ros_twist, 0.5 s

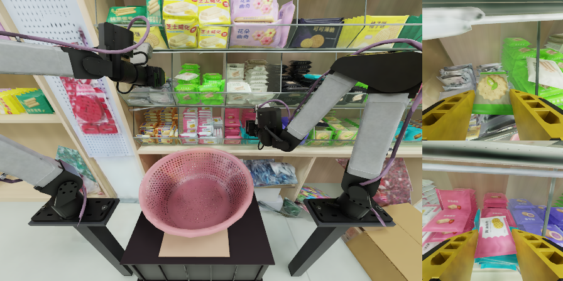R 356 -204 119, 98 -4 -18, -3 -100 7, 51. L 345 216 317, 95 -18 -27, -18 -98 1, 53. Camera -251 -1 428, 83 0 -55, 0 -100 0

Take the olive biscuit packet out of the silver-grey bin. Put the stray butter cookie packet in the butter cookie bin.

right_twist: {linear: {x: -0.023, y: 0.002, z: 0.025}, angular: {x: 0.00, y: 0.01, z: -0.01}}
right_gripper: {position: 0.048}
left_twist: {linear: {x: 0.000, y: 0.000, z: 0.000}, angular: {x: 0.00, y: 0.00, z: 0.00}}
left_gripper: {position: 0.050}
